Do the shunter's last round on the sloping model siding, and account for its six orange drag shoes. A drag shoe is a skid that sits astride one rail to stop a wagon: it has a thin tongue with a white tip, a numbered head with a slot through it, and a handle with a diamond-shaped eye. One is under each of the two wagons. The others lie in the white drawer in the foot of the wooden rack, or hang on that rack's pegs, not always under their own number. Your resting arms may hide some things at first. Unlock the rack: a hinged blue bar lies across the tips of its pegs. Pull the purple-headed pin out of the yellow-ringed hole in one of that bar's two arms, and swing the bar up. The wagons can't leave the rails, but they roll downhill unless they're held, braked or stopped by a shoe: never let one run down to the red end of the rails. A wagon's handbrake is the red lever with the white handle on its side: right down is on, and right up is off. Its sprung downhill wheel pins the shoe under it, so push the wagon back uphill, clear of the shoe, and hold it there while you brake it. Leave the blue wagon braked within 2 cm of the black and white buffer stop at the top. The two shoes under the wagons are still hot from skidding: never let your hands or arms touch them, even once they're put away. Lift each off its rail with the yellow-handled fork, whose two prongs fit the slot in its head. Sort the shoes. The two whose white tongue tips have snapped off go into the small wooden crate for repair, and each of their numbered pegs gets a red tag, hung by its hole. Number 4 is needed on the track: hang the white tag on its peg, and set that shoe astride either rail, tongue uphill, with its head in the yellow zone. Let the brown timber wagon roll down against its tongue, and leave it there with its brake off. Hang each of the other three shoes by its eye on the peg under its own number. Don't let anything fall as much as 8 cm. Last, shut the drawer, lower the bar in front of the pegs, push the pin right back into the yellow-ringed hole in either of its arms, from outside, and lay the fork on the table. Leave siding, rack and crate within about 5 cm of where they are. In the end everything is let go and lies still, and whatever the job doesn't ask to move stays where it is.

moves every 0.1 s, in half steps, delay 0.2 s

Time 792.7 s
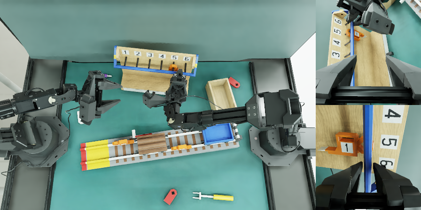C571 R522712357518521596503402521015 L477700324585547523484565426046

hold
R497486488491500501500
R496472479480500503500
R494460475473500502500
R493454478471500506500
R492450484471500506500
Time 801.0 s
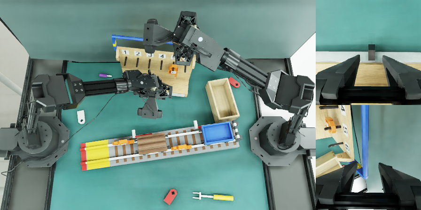C571 R523676366512588547510452587034 L498752346501598519400500507035

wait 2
L501512502
L501526506
L500542507
L498552508
L496548505
L494536501
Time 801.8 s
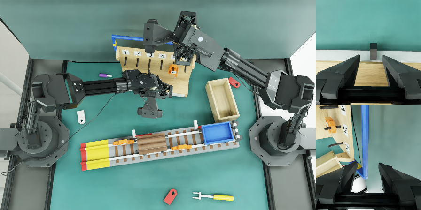C571 R523676366512588547510452587034 L499755348503598520400502507035

L493526500499500506473
L494524499499500506473
L493526497499500506485
L500524496
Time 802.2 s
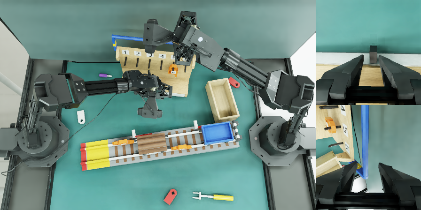C571 R523676366512588547510452587034 L498756348502598520400501507012

L500524496
L500524496
L498524473
L494524449
L491524433
L490524419
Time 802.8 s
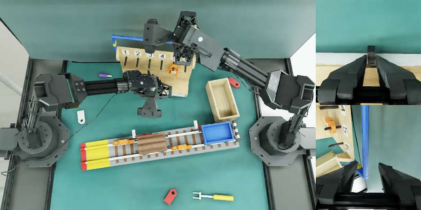C571 R523676366512588547510452587034 L498756346503598521400501507012

L489526418
L488526420
L492524441
L492526449
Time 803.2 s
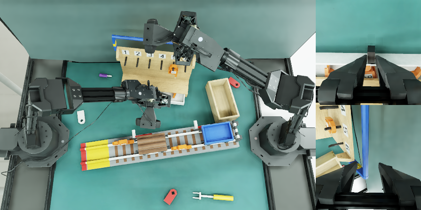C571 R523676366512588547510452587034 L497756336503598521400501507012

L492524449
L493524448
L494524459
L494526464
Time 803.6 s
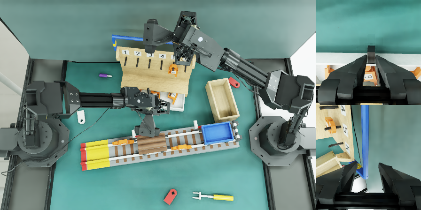C571 R523676366512588547510452587034 L496756329503598521400501507012

L494524464
L494526464
L495524465
L493526466
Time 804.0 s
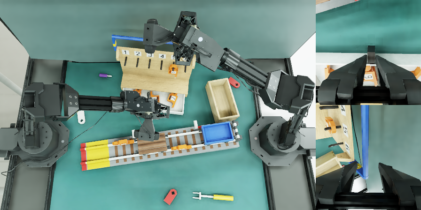C571 R523676366512588547510452587034 L496756326503598521400501507012

L494524464
L493524466
L495524473
L496524479
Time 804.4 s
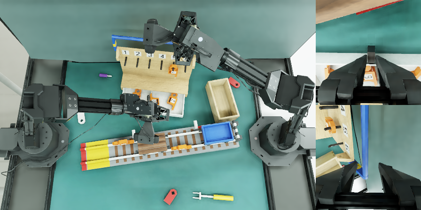C571 R523676366512588547510452587034 L495756324503598521400501507012

L497524483
L497524483
L497524483
L497524483
L497524483
L497524483
L497522483
L497522483498502504517
L497524483498502504517
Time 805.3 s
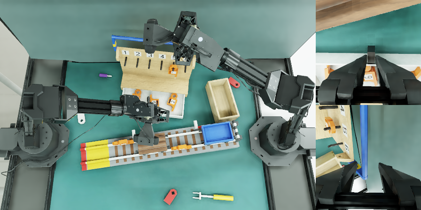C571 R523676366512588547510452587034 L495756323503598521400501507012

L495524484498500504512
L495518492
L496512498
L498506501
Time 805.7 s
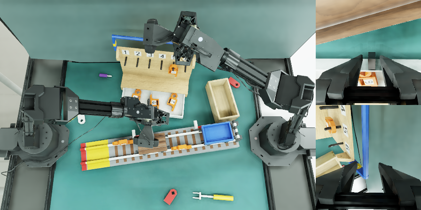C571 R523676366512588547510452587034 L495758321502598520400500507026

hold
L498480497
L499458494
L502418496506502501507
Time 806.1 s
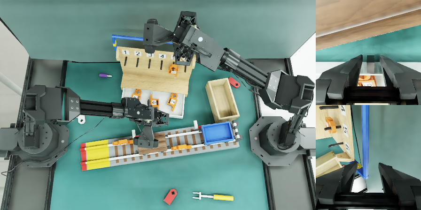C571 R523676366512588547510452587034 L494759321501598520400499507026

L512380500510504501507
L519354516519506504521
L522346531527506509518
L519388526521504503510
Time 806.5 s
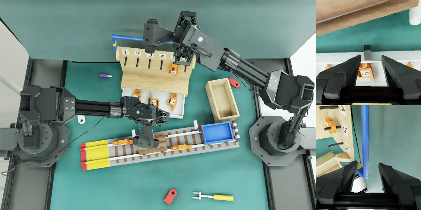C571 R523676366512588547510452587034 L494746321495597524401493508039

L513434513511504498500
L509464506504502495500
L509470504503502493500
L509474504503502493500
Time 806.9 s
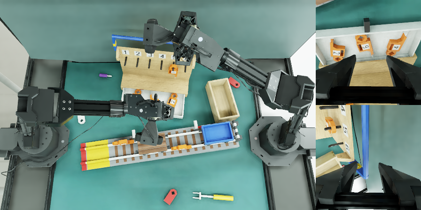C571 R523676366512588547510452587034 L495735324491594532401488509048

L509472504503502493500
L506478501
L503486501
L502492499
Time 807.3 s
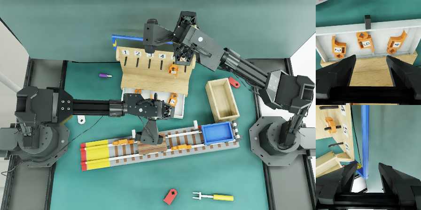C571 R523676366512588547510452587034 L496732325493594533401490509048

L502496499
hold
hold
hold
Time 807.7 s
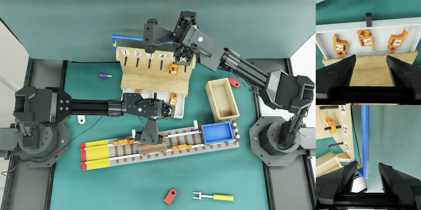C571 R523676366512588547510452587034 L496732324494594533401490509048

L484514519490504499500
L468528539483508499500
L452540558478508499500
L443546568476504499500
L442548562474504500500
L444548558474506500500
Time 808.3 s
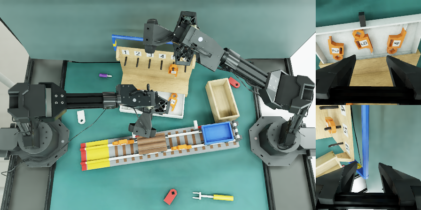C571 R523676366512588547510452587034 L491736332498597523402493518048

L446550550477506500500
L454546543479504501500
L459542533482502502500
L466538526485500502500
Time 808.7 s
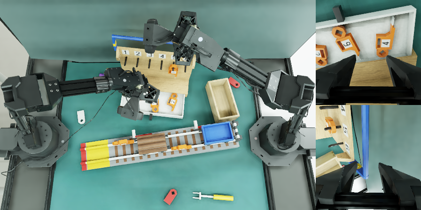C571 R523676366512588547510452587034 L483742341500600510403498525048

L473534514488498503500
L482538504493498504500
L486544500494498506500
L487546498494498506500
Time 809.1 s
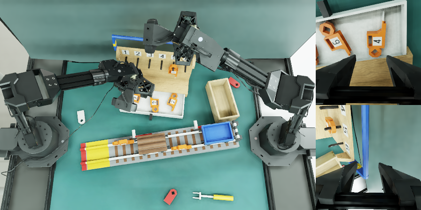C571 R523676366512588547510452587034 L481744345502600505403501526048

L486548497494498506500
L485546498494498506500
L483548499495498508500
L483548499495496508500
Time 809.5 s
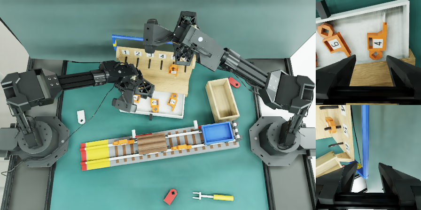C571 R523676366512588547510452587034 L481748345503600505404501527048

L483542499495496508500
L483536499495496508500
L483532499495496508500
L483530499495496508500
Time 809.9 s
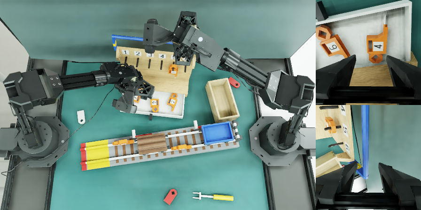C571 R523676366512588547510452587034 L481749345503600505404501527048

L483528499495496508500
L483528499495496508500
L487522498496498505500
L492514498
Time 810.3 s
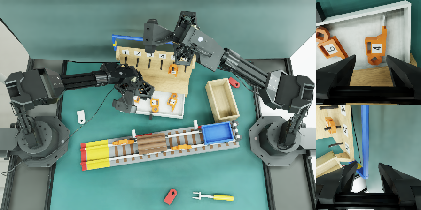C571 R523676366512588547510452587034 L480752345501600504404500526048

L496506498
hold
hold
hold
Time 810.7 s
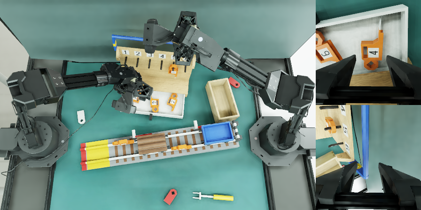C571 R523676366512588547510452587034 L478753345500600503403499526048

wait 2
L501510502
L501520502
L497524502499498503500
L498516501
L498512501
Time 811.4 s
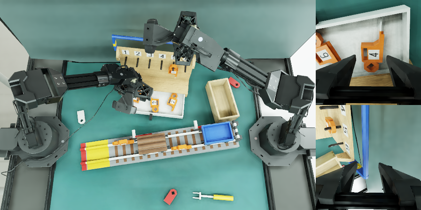C571 R523676366512588547510452587034 L479756345499600502403499525048

L499514503
L501516502
L499516503
L499516503
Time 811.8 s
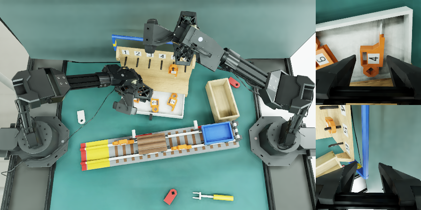C571 R523676366512588547510452587034 L479759345499600502403498525048

L498510501
L498506501
hold
hold
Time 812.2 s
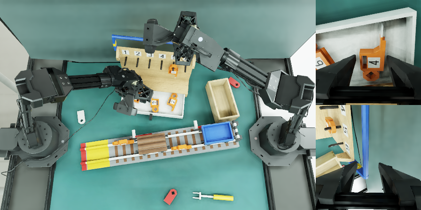C571 R523676366512588547510452587034 L479760345499600502403499525048

hold
L498500501502500499460
L500500500502500499460
L498500501500500500464
L497500499500500500465
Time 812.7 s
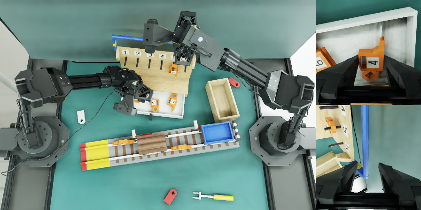C571 R523676366512588547510452587034 L479760345500600503403499525036

L497500499500500500465
L497480499
L497462499
L499444498
L504428502
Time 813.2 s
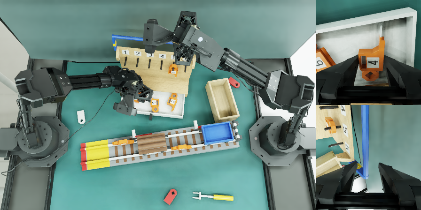C571 R523676366512588547510452587034 L478760344498600502403498525036

L500430496501498494490
L493434488501494494490
L489434483503494493490
L481442477502494496490
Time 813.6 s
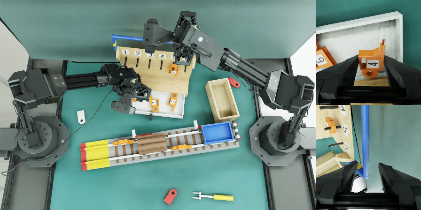C571 R523676366512588547510452587034 L476752343497600501403497523037

L466458460502492496490
L455468446502488496490
L449476437502488496490
L466484457501494497490
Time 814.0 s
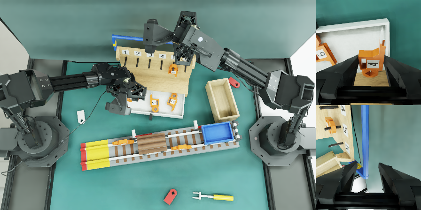C571 R523676366512588547510452587034 L469746338497600501401497516037

L466494460501492497490
L456504452501488497490
L448510443500488496490
L466506457501494497490
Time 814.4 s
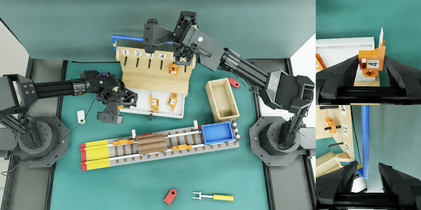C571 R523676366512588547510452587034 L461745330497600501400497508036

L469514461501494497490
L467522462501492497490
L466524460501492497490
L472520466501494497490
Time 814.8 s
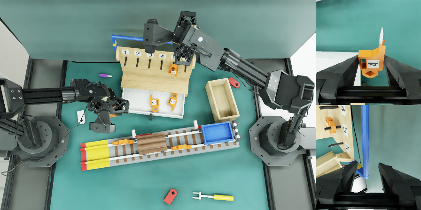C571 R523676366512588547510452587034 L454749322498600501400498502036

L481514474
L488516481501498497490
L494518487
L496518490
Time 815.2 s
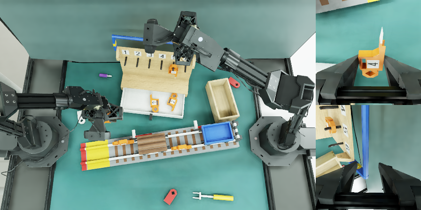C571 R523676366512588547510452587034 L449752318498600502400498498036

L496518490
L496520490
L495520492499500503490
L495520492
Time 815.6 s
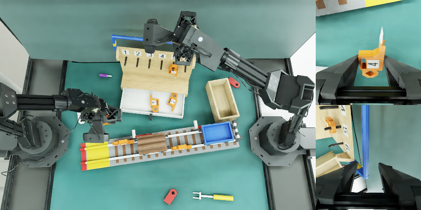C571 R523676366512588547510452587034 L449755317500600502400500498036

L497516492
L497512492
L499508494
L500506496
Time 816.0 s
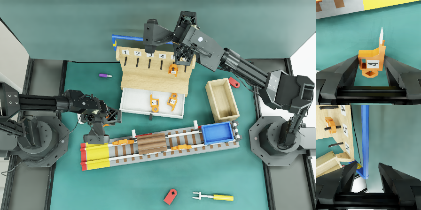C571 R523676366512588547510452587034 L448757316500600502400500497036

L500504496
L500504496
L500504496
hold
